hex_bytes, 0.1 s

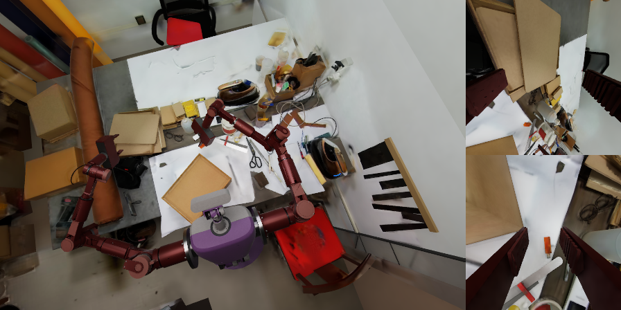R -224 1245 375, -38 88 -29, -60 0 80, 37. L -676 1150 338, -3 76 65, 1 -65 76, 92. Camera 1417, 0 97 23, 100 0 0

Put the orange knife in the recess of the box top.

6BF8459058217FD7B2964800800800800800800002
